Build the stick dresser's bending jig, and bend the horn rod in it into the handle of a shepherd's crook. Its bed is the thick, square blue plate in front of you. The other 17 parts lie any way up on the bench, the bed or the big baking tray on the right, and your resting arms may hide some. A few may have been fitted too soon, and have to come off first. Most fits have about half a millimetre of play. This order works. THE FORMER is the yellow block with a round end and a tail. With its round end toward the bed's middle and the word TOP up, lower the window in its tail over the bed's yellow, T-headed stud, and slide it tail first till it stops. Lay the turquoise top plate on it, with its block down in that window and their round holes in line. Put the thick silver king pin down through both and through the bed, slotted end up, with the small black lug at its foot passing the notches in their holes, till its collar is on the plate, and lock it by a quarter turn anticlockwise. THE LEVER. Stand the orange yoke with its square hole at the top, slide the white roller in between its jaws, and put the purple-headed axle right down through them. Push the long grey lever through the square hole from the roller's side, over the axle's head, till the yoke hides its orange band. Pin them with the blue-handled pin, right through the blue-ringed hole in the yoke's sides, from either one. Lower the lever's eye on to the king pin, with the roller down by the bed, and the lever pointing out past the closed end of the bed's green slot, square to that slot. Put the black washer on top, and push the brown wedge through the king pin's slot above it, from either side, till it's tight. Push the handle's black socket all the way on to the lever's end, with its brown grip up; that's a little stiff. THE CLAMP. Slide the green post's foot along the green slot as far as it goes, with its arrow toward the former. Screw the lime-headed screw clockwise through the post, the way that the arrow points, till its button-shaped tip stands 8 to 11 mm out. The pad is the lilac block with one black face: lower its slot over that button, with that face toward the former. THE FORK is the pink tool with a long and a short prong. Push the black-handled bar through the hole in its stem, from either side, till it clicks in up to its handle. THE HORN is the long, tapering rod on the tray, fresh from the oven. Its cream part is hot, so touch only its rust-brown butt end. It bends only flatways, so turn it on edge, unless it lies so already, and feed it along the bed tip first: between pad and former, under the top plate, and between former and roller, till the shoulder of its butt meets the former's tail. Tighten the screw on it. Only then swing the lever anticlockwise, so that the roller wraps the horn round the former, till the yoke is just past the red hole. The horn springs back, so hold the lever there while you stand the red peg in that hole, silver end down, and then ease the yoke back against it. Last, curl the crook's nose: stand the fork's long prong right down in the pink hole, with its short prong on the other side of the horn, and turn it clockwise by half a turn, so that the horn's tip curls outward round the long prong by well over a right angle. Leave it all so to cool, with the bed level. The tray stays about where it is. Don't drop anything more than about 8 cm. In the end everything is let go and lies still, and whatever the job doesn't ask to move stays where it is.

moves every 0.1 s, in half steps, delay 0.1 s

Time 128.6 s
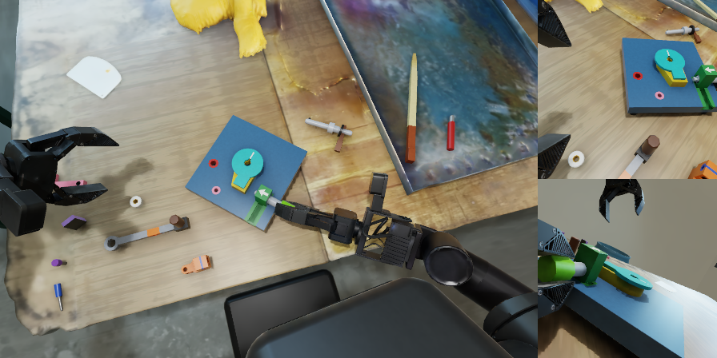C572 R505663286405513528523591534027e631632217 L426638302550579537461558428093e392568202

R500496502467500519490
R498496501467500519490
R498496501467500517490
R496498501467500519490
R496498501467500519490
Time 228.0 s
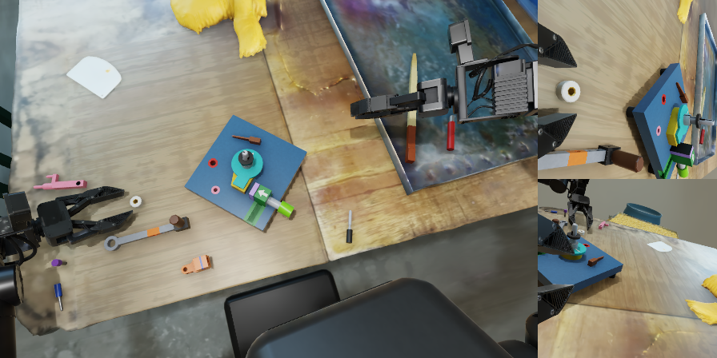C572 R544637332413548509549582531035e640595260 L418673292575551542549500413053e406629187

L507504504
L508506502
L506506501
L506504501
L506504501
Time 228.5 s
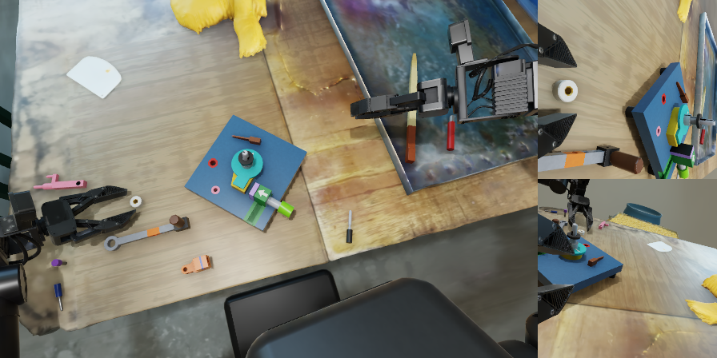C572 R544637332413548509549582531035e640595260 L419674292575551542549500413053e407629187

L506504501
L504504501
L504504501
L504504501
L503504503
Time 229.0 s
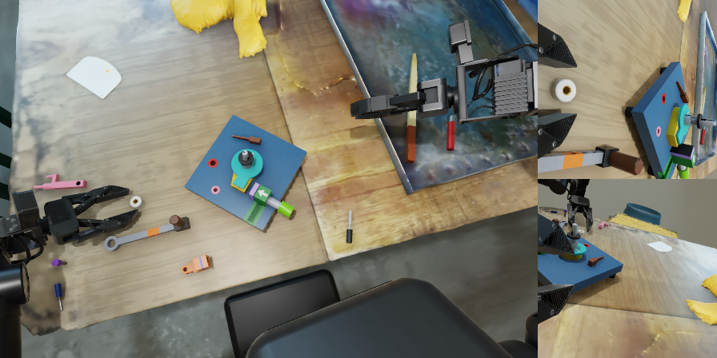C572 R544637332413548509549582531035e640595260 L420674293575551542549500413053e407629187

L503504503
L505504503
L506504501
L506504501
L502504500
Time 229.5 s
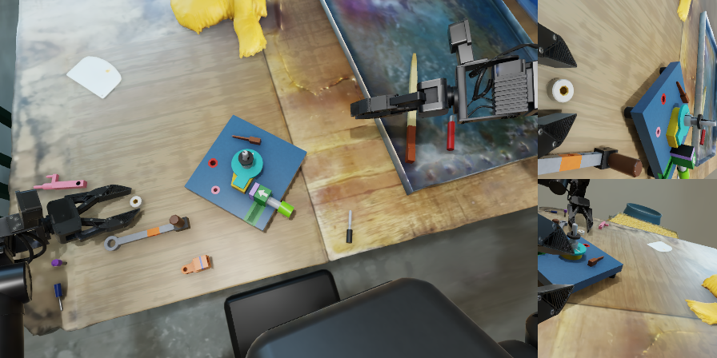C572 R544637332413548509549582531035e640595260 L421675293575551542549500413053e407630188

hold
hold
hold
L500502500500500500460
L500502500500500500460
L500500500500500500460
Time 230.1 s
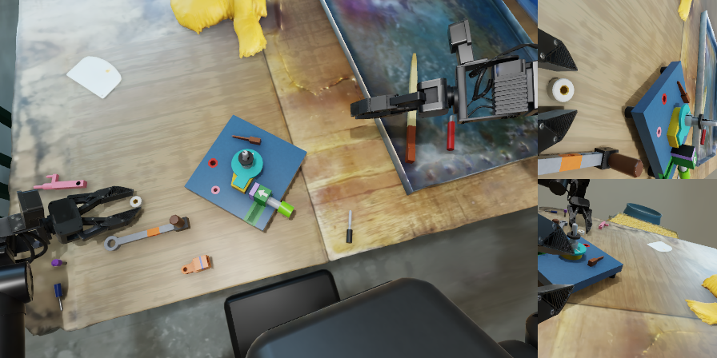C572 R544637332413548509549582531035e640595260 L421675293575551542549500413027e407630188

L500500500500500500474
L500500500500500500474
L500500500500500500474
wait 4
L500492500
L500484500
L500454500
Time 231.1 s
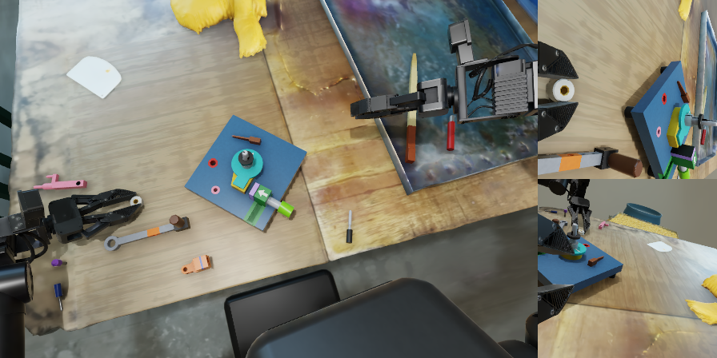C572 R544637332413548509549582531035e640595260 L422674293575551542549500413027e407629187

L500430500
L498450500
L499484498
hold
hold
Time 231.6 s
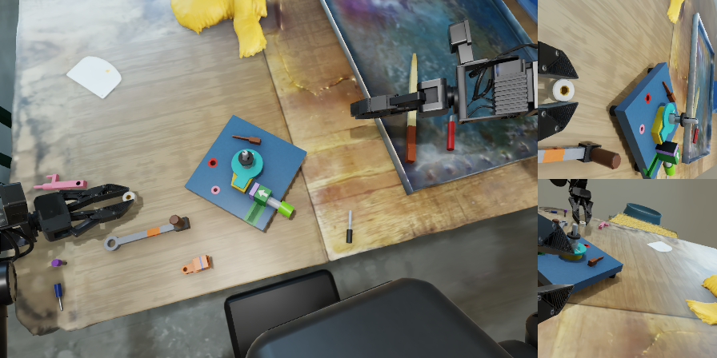C572 R544637332413548509549582531035e640595260 L422666293575551542549500413027e405626185

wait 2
L509500490e504502491
L530502460500506498490e514510466
L553508424500512498490e526516440
L558512401500514498490e535514422
L550510401498512500490e535506422
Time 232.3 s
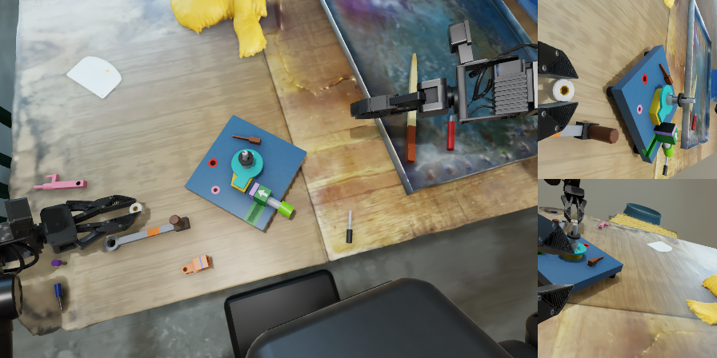C572 R544637332413548509549582531035e640595260 L430665281578550538543501410027e408628178

L531508427496506501490e526500442
L514506466e513498472
L505504489
hold
hold
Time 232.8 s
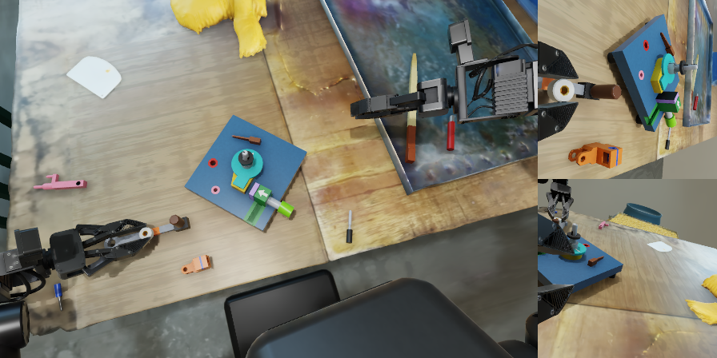C572 R544637332413548509549582531035e640595260 L434666272579551535541500409027e413628168

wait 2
L507506487500502500490e506500491
L526518457500506500490e516496469
L547530421500512500490e526490442
L559534397498514501490e531480429
L557528398496512501490e530476431
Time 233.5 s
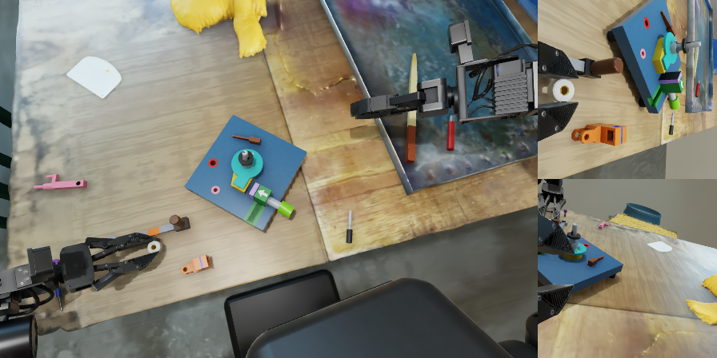C572 R544637332413548509549582531035e640595260 L441670260581551530534501406027e416627161

L540518427496508499490e522480452
L516510465e509490479
L504502491
hold
hold
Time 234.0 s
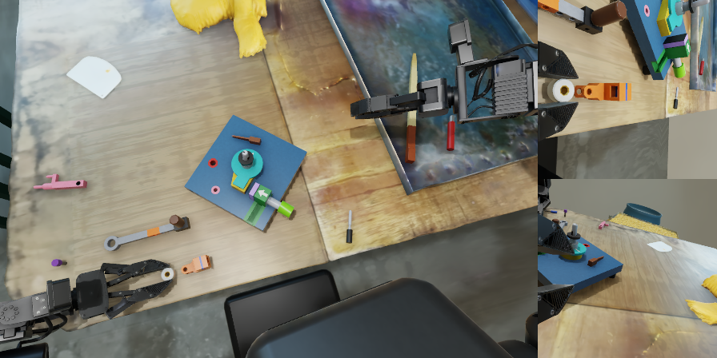C572 R544637332413548509549582531035e640595260 L446672251582551526531500405027e419624153

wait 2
L502504500
L504506501
L506508499
L504506501
L504504501
L504504501500500502490
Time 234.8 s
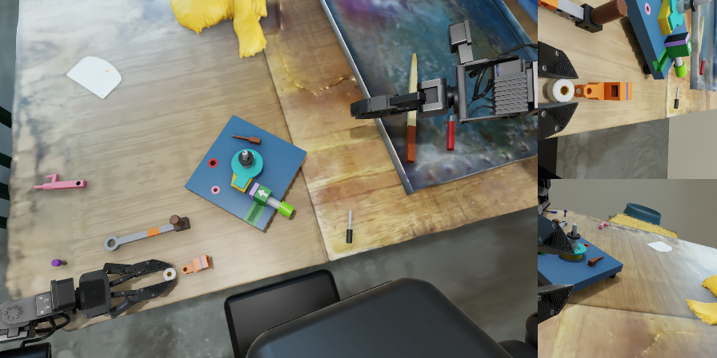C572 R544637332413548509549582531035e640595260 L447673251582551526531500405027e419624153

L504506501
L506504499
L506504499
L504504499
L504504499
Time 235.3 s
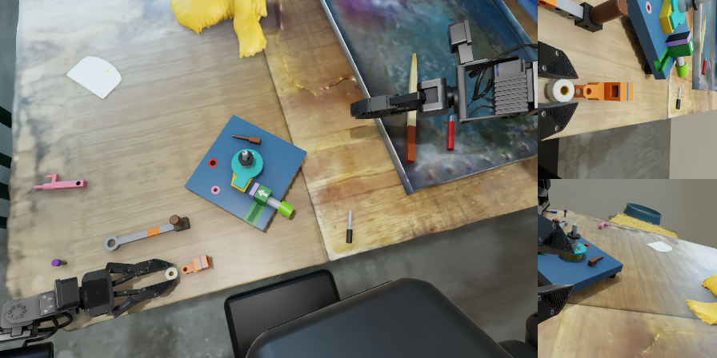C572 R544637332413548509549582531035e640595260 L448674251581552526531500405027e419624153

L506502501
L506502501
L506502501
L506500501
L506500501
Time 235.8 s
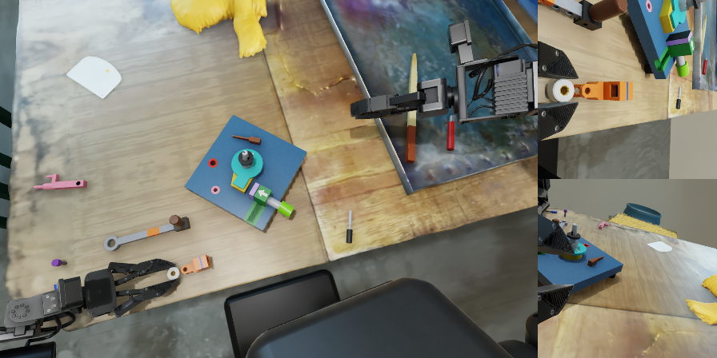C572 R544637332413548509549582531035e640595260 L449674251581552526531500405027e419624153

L506500501
L504502501
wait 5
L502500500
L504500501
L506500501
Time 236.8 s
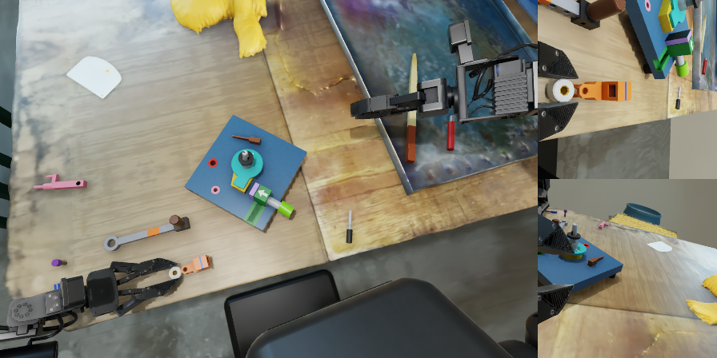C572 R544637332413548509549582531035e640595260 L450674252581552526531500405027e420624153

L506500501
L506498501
L504498501
L504500501
L504500501
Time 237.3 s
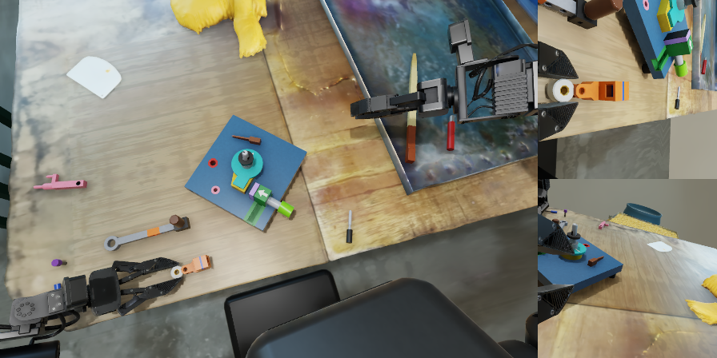C572 R544637332413548509549582531035e640595260 L451674252581552526531500405027e420624153

L506500501
L506500501
L506500501
L504498501
L504498501
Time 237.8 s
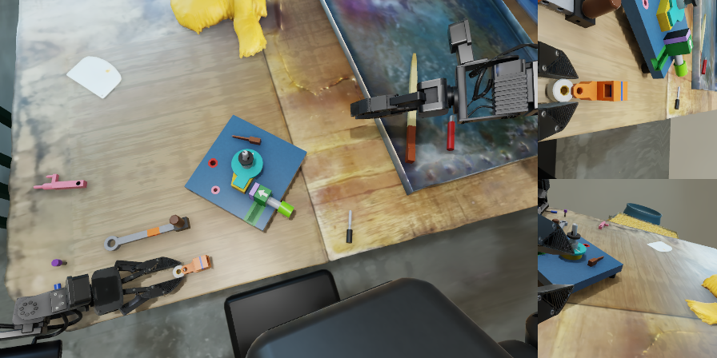C572 R544637332413548509549582531035e640595260 L452674252581552526531500405027e420624153

L506500501
L506500501
L506500501
L506498501
L504498501
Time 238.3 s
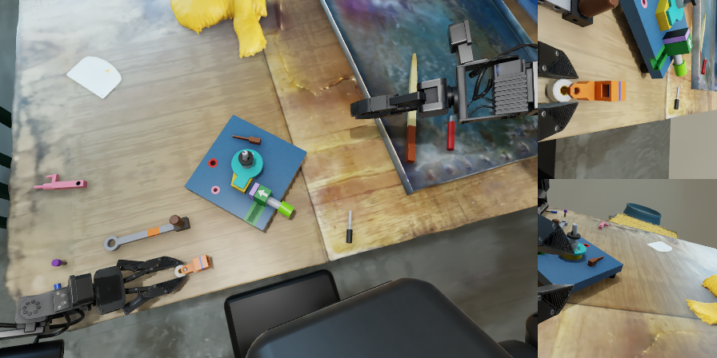C572 R544637332413548509549582531035e640595260 L453674253581552526531500405027e420624153

L504500501
L504500501
L506500501
L506500501
L506500501
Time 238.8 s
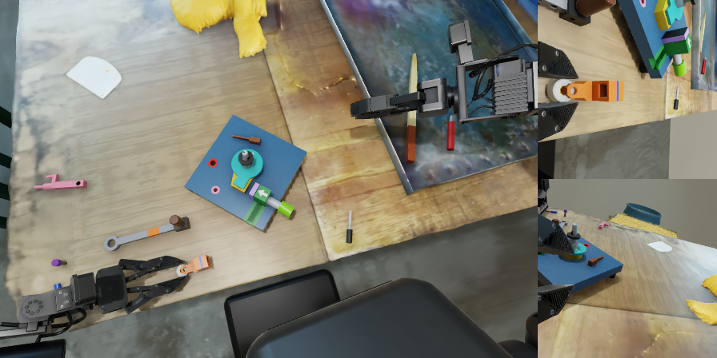C572 R544637332413548509549582531035e640595260 L454674253581552526531500405027e420625153

L504498501
L504498501
L506500501
L506500501
L506500501
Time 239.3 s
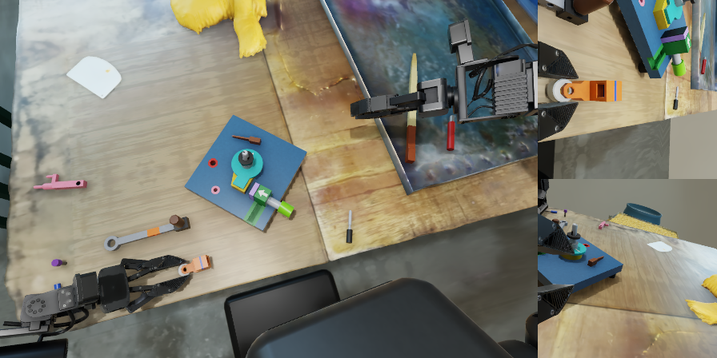C572 R544637332413548509549582531035e640595260 L455674253581552526531500405027e420625153

L506498501
L504498501
hold
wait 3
L500500500500500500522
L500500500500500500522
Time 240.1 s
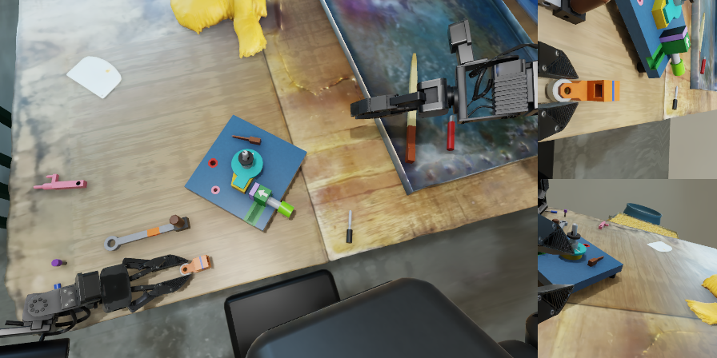C572 R544637332413548509549582531035e640595260 L456674253581552526531500405028e420625153

L500500500500500500520
L500500500500500500508
hold
hold
hold
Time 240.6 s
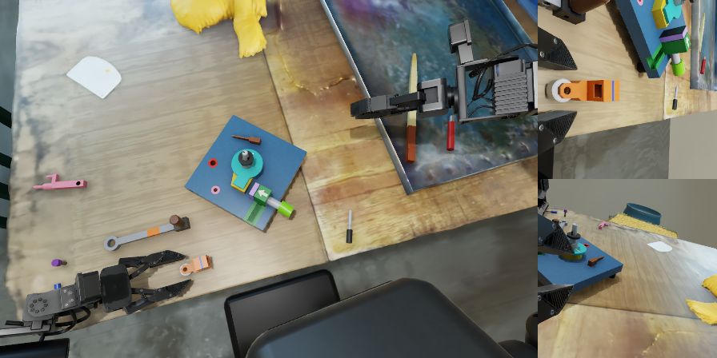C572 R544637332413548509549582531035e640595260 L456674253581552526531500405047e420624153

hold
L500492500
L500484500
L500464500
L500452498
L499468498
L499490498
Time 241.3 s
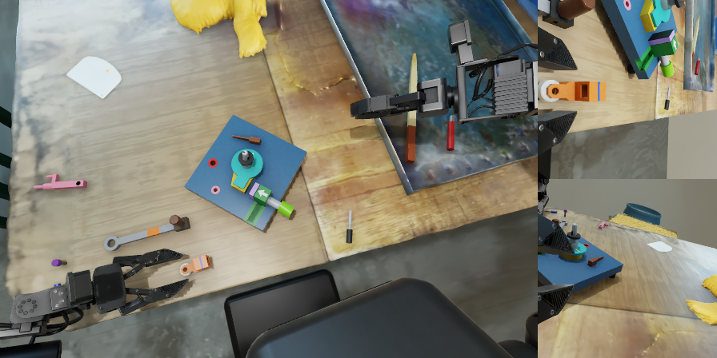C572 R544637332413548509549582531035e640595260 L456667254581552527531500405047e419623152

hold
hold
L476502496497498505500e492490500
L415506495489494522500e470466503
L351500496481490539500e448440512
L321482503479488546500e435426522
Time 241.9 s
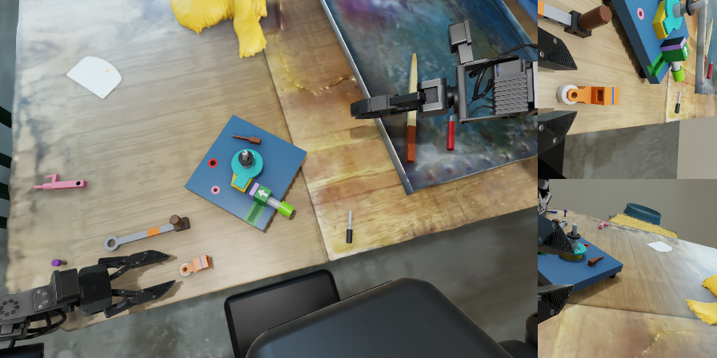C572 R544637332413548509549582531035e640595260 L440667253572564525535497406047e415618153

L337464511484490543500e443430526
L392466512491494531500e462450520
L454482506497498514500e484478509
L488498499
hold
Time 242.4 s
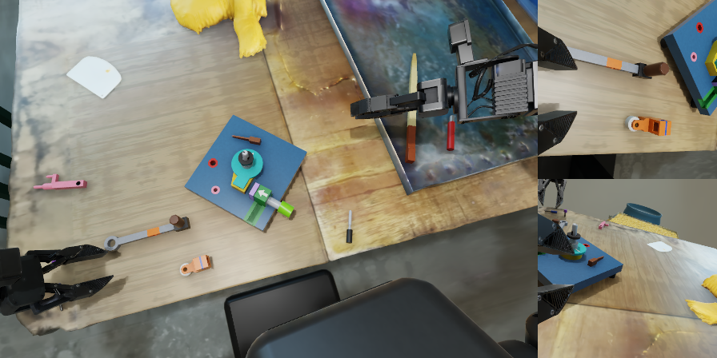C572 R544637332413548509549582531035e640595260 L418661255556580523540498409047e406606157

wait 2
L479504495497498505500e496490499
L429510488490492518500e485464505
L374510485482488533500e470436516
L345504488478488540500e460420532
L352496500480492541500e460422546
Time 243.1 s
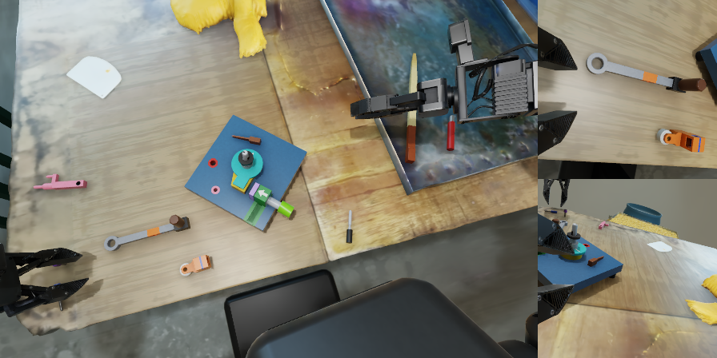C572 R544637332413548509549582531035e640595260 L395663253537591518547498412047e402598160

L385494510484496533500e466440548
L432498511489498520500e479464536
L472502506496500507500e492486517
L494502501
hold
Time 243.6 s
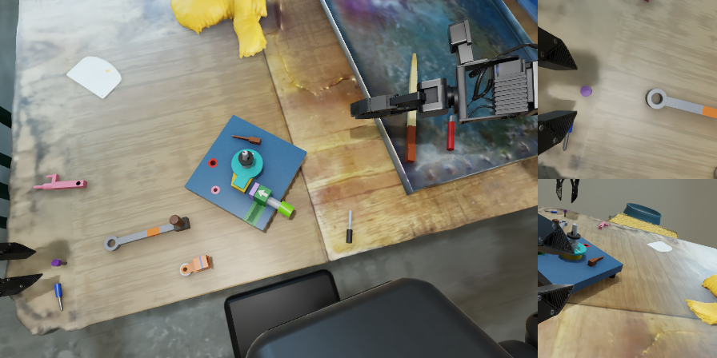C572 R544637332413548509549582531035e640595260 L379662254522597512549500413047e396588167

hold
hold
L502506500500500500493
L504514501500500500493
L506518501500500500494
L506516501
